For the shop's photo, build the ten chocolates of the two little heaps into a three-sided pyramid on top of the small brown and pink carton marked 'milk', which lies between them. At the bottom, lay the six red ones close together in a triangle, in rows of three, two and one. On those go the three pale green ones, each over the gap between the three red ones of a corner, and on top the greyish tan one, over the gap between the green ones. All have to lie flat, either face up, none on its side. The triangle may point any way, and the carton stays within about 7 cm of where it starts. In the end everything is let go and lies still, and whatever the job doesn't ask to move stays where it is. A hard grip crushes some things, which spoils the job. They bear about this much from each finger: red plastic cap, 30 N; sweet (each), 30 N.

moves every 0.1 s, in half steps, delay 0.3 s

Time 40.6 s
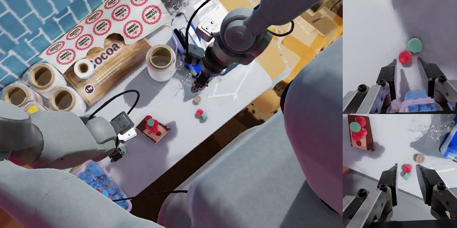C581 R511793318474595485551527582026e594662363 L456817276499600500556500417026e427653263

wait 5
L498512499
L500524497
L498528499
L503524503
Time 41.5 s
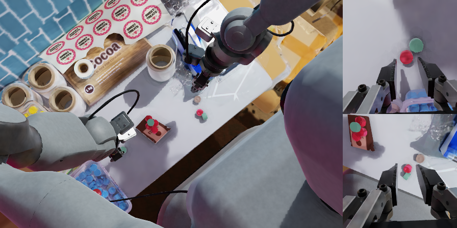C581 R511793318474595485551527582026e594662363 L456818275499600500556500417026e426654262

L500518506
L502514504e500516487
L502508504e498510487
hold
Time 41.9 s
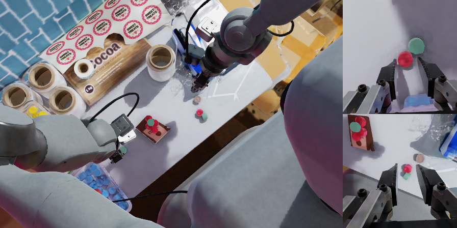C581 R511793318474595485551527582026e594662363 L456822275499600499557500418026e428658261

hold
hold
hold
hold
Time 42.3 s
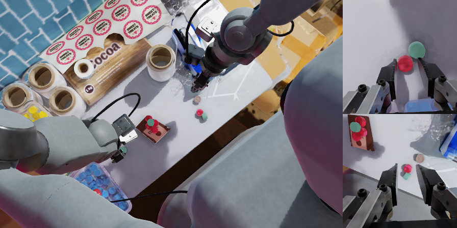C581 R511793318474595485551527582026e594662363 L456823275499600500556500417026e428659260

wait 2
L499500502500500500494
L499500502500500500494
L500500500500500500487
L500500500500500500488
L500500500500500500491
L500500500500500500494
L500500500500500500494
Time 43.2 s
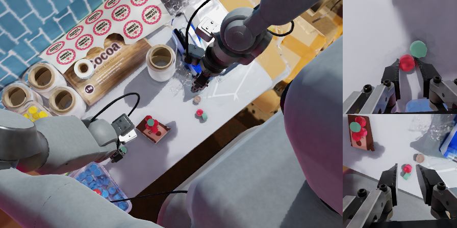C581 R511793318474595485551527582026e594662363 L456823275499600500556500417016e428659260

L500500500500500500495
L500480500500500500504
L500460500
L525454513500490500500
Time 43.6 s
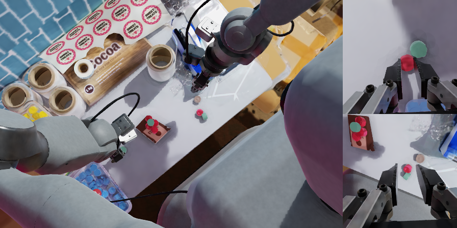C581 R511793318474595485551527582026e594662363 L456823275499600500556500417015e427658260

L552460523500480500500
L594460540501468496500
L614458551501460498500
L605468546503466497500
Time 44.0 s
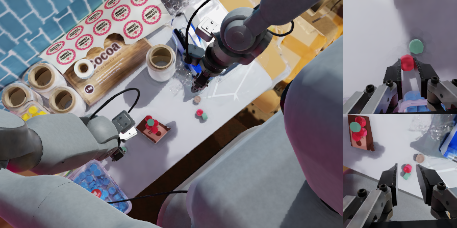C581 R511793318474595485551527582026e594662363 L460816277498600499562500422015e426656260

L588480535501476496500
L542492515500488497500e513508516
L519496508e509498518
hold
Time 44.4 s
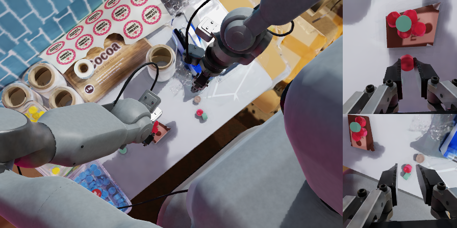C581 R511793318474595485551527582026e594662363 L478810286499600499579500439015e427658260

hold
hold
hold
hold
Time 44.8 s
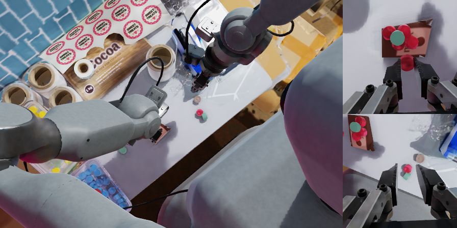C581 R511793318474595485551527582026e594662363 L480809287500600500580500440015e428659261

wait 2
L500516500
L501532498
L500532497
L498526499e517510520
L499520504e518504523
L499516504
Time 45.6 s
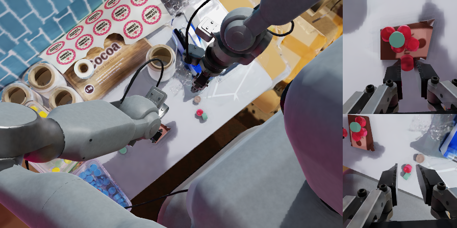C581 R511793318474595485551527582026e594662363 L481814286500600499580499440015e430661262

L499512504
L503510503
L502506501
hold
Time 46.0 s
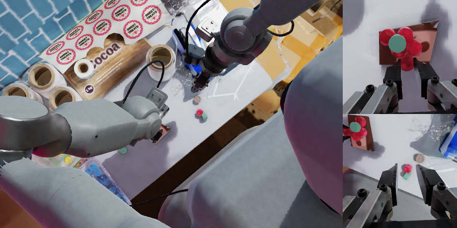C581 R511793318474595485551527582026e594662363 L481817287500600499580500440015e432663265

hold
hold
L500500500500500500514
L500500500500500500511
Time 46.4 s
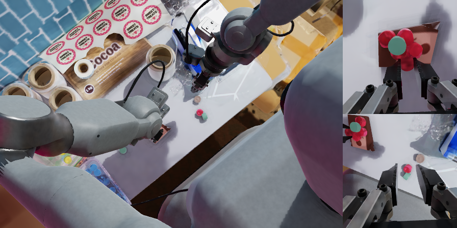C581 R511793318474595485551527582026e594662363 L481817288500600499580500440015e433663265

L500500500500500500508
hold
hold
hold
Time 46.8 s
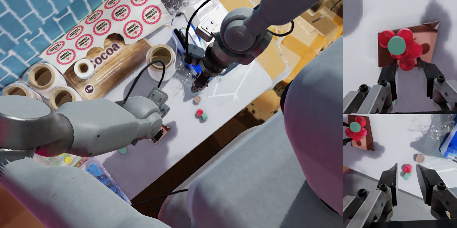C581 R511793318474595485551527582026e594662363 L481817288500600499580500440025e432662265

hold
L500474500
L500446500
L478458489502490501500
L458484478502482501500
L429514453499472502500
L414532443500464500500e468502442
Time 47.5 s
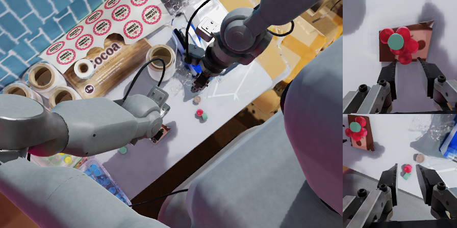C581 R511793318474595485551527582026e594662363 L480811287500600500581500442025e429660262

L420534446499468502500e477506449
L435528456499478502500
L470514483500490500500
L485506490
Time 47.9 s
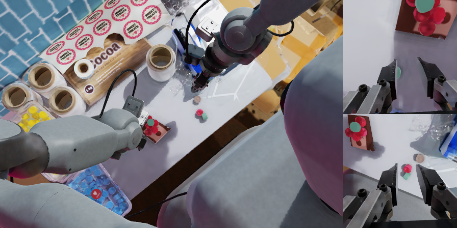C581 R511793318474595485551527582026e594662363 L466815278499600500592500460025e424659254

hold
hold
L500512500
L501524498
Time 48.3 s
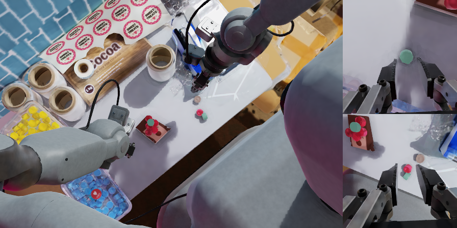C581 R511793318474595485551527582026e594662363 L462817276500600500593500464025e423660251

L500526500
L499524502
L497518503
L500514503
L500506503
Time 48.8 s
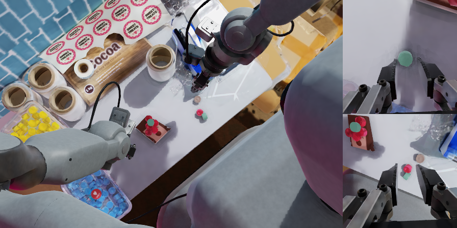C581 R511793318474595485551527582026e594662363 L462822276500600499593500464025e424662251

hold
hold
hold
hold
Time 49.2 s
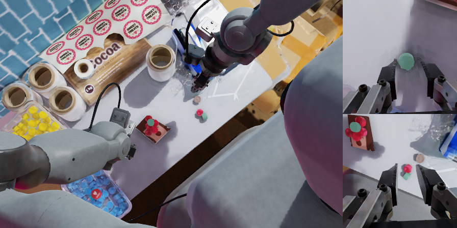C581 R511793318474595485551527582026e594662363 L462823275499600499593500464025e425664251

L500500503500500500494
L500500503500500500494
L500500500500500500487
L500500500500500500488
L500500500500500500491
L500500500500500500492
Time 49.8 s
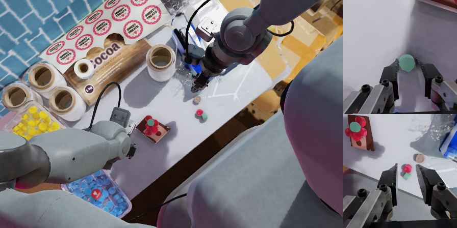C581 R511793318474595485551527582026e594662363 L462823276500600500593500464018e425664252

L500500500500500500494
L500500500500500500494
L500486500500500500504
L500470500
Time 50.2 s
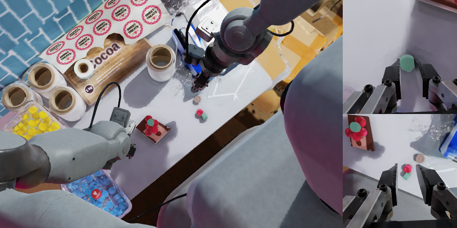C581 R511793318474595485551527582026e594662363 L462823276500600500593500464017e425664251

L519462511
L540462524
L576450546
L596438560
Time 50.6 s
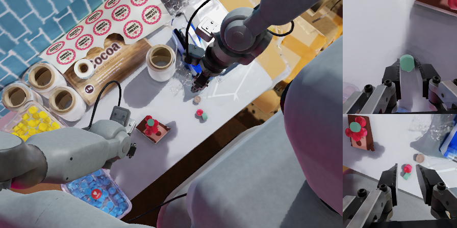C581 R511793318474595485551527582026e594662363 L463819276499600499593501465017e425662252

L589458556
L569484542
L531498516
L512500505
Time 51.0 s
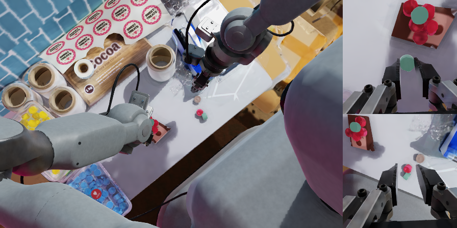C581 R511793318474595485551527582026e594662363 L479809287500600500593500464017e426660257

hold
L497502497
L497502497
L497500497
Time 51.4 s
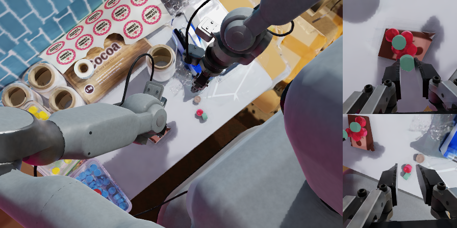C581 R511793318474595485551527582026e594662363 L482809289500600500593500464018e429662260

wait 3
L499512502
L499522502
L502522504
L504518508
L502512510e513502519
L502510507e511498517
L499504504
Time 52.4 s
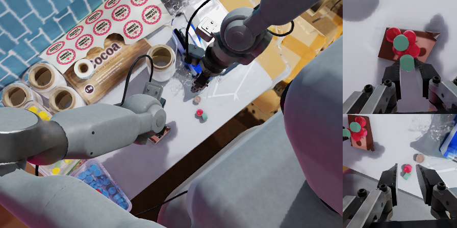C581 R511793318474595485551527582026e594662363 L482813289499600499593500465018e430663261

hold
L502500504
L503500503
hold
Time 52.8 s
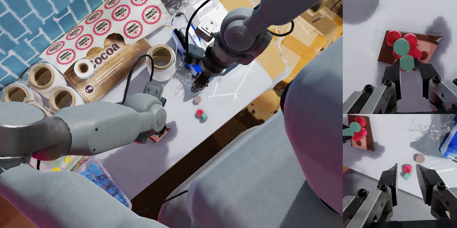C581 R511793318474595485551527582026e594662363 L482814290499600499593500464018e431664262

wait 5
L500500500500500500514
L500500500500500500509
L500500500500500500506
hold
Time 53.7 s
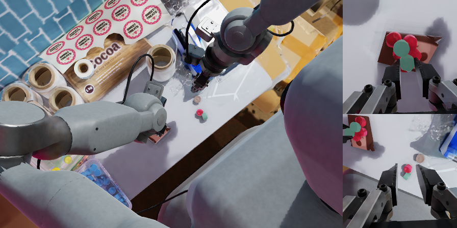C581 R511793318474595485551527582026e594662363 L482814290500600500593500464019e431664263

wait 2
L500486500
L500470500
L484466484501496496500
L469468469505492491500
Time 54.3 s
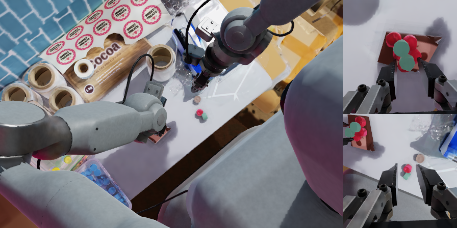C581 R511793318474595485551527582026e594662363 L483813290500600500593500464026e430662262

R505522488506500492500 L447464442507488488500
R509544476511500483500 L440458426509486484500
R516580450516498474500 L433460418510484482500
R522606446523498470500 L432464419511484483500
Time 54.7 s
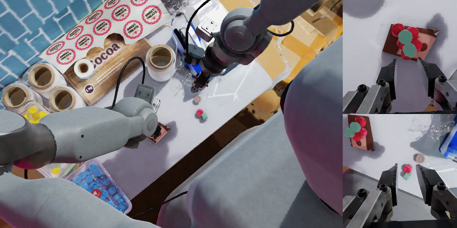C581 R512794319476596487552524582026e590665362 L478806285506600504595496468026e423656253

R521598447519498474500e424594441 L432470419510484482500
R518580463515500479500e450578442 L432474419510484482500e477460363
R509546486509502489500 L441482437507486488500e489474386
R499516492 L452490452505488491500
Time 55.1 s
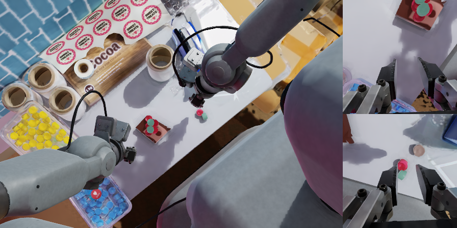C581 R515811309494600500553503585026e578676356 L466799270519597513596485478026e414645231

R499502504 L477494481504494495500
L483500489
hold
hold
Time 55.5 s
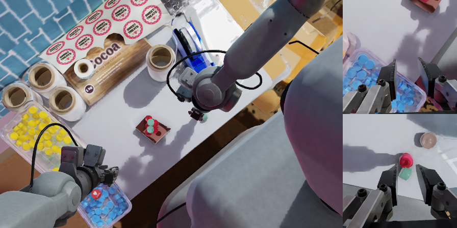C581 R517816307499600504554498584026e573684351 L457796261525595518596478484026e411641215

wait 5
R500512500
R500524503
R501528498
R503524497
R502520494
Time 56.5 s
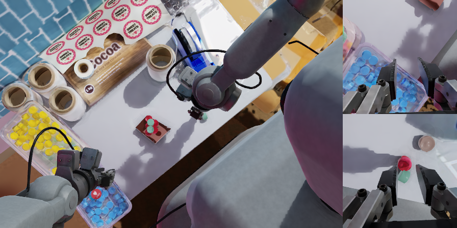C581 R516818308498600504554497584026e573684350 L457796261524595519596479484026e411640214

R502516494
R502508494
R502504494
R501500493
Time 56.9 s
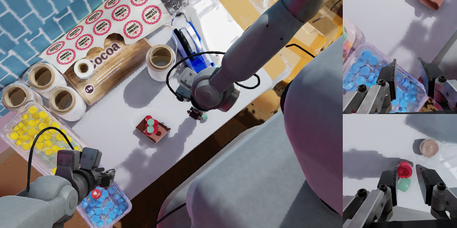C581 R516822308498600505554497584026e572686349 L457796261524595519596479484026e411640214

R501500493
R501500493
R501500493
R502500494
R501500496
R501500496
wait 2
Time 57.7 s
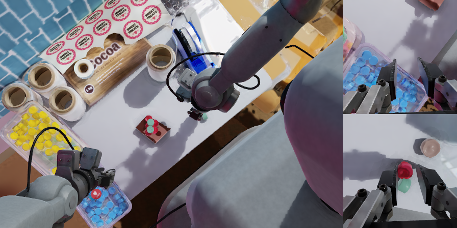C581 R516822308498600504554497584026e572686348 L457796261524595519596479484026e411640214

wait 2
R500500500500500500494
R500500500500500500494
R500500500500500500487
R500500500500500500488
R500500500500500500490
R500500500500500500493
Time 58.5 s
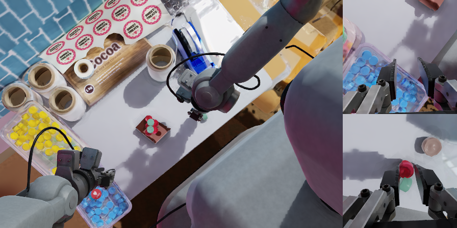C581 R516822308498600504554497584019e572686348 L457796261524595519596479484026e411640214

R500500500500500500494
R500500500500500500494
R500472500500500500504
R500446500
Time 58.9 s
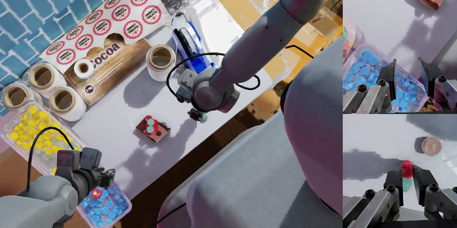C581 R516822308498600504554497584016e572686349 L457796261524595519596479484026e411640214

R477450496500490500500
R452466488500478500500
R424470478500464503500
R411470475502456501500e427496488
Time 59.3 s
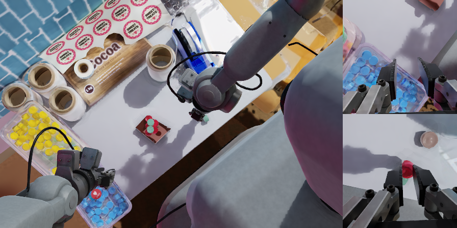C581 R516816306499600504552497586016e570684350 L457796261524595519596479484026e411640214

R403474476502452501500e416494482
R398478475502454501500
R419488487503464503500
R440498494504472501500
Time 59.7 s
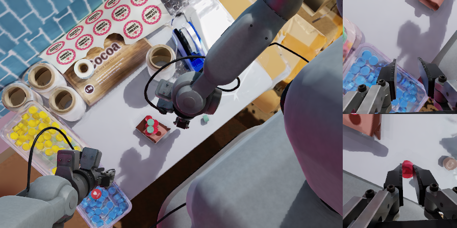C581 R499810298498600502523499597016e558682348 L457796261524595519596479484026e411640214

R475504505503486500500
R487500510e480488499
R498502514e492490504
R495500512
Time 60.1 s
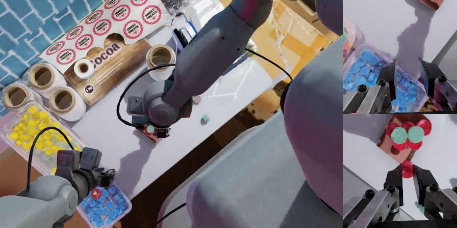C581 R487808294497600501502499600016e546681345 L457796261524595519596479484026e411640214

R495500506
R496500507
R498500506
R497500503
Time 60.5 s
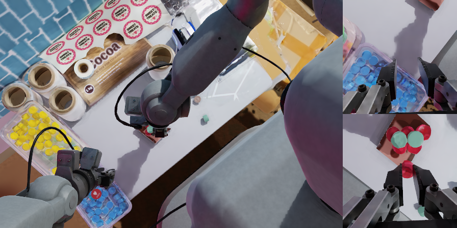C581 R487809295497600502502498600016e544680345 L457796261524595519596479484026e411640214

hold
hold
hold
hold
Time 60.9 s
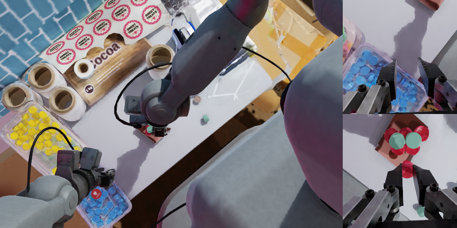C581 R487809296497600502503498600016e544680345 L457796261524595519596479484026e411640214

R500514500
R502530501
R506534500
R507528498
R500520497e483500489
R497516497e481498489
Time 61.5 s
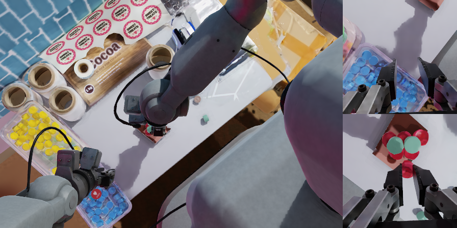C581 R486812296496600502503498600016e543680343 L457796261524595519596479484026e411640214

R496512502
R496510505
R500506500
R503504497
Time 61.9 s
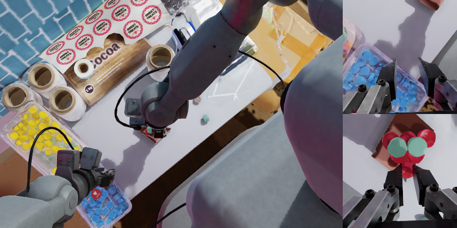C581 R485816296496600502503498600016e542681342 L457796261524595519596479484026e411640214

R504502495
R503502497
R503502497
R503502497
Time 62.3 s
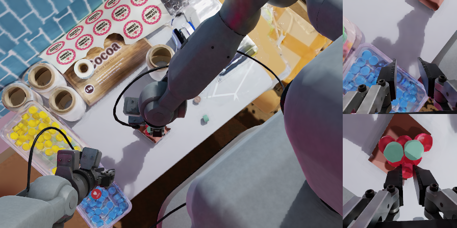C581 R485816296496600502503498600016e541681341 L457796261524595519596479484026e411640214

R503500497
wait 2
R501500498500500500514
R501500498500500500511
R501500498500500500509
hold
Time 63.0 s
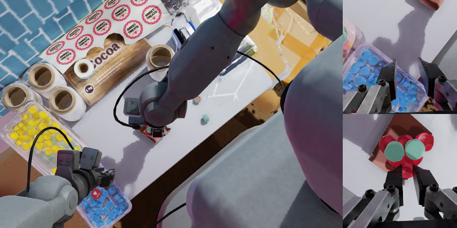C581 R485816296496600502503498600017e541681341 L457796261524595519596479484026e411640214

hold
hold
hold
R500474500
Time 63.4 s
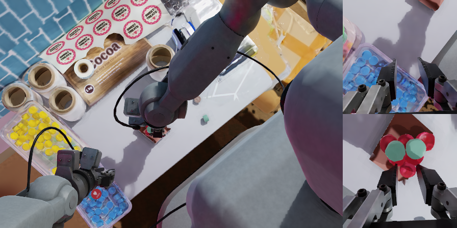C581 R485816296496600502503498600026e542681342 L457796261524595519596479484026e411640214

R500448500
R513458506497492516500
R532482511494486529500
R580502517489476543500
R591502516486470557500
R614510520485468558500
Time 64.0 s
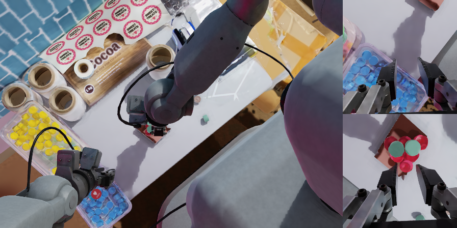C581 R487810297486599501498499600026e550677349 L457796261524595519596479484026e411640214

R609514516487468559500
R614526523488470558500e621520493
R613536533489470556500e605546466
R594540537492478543500
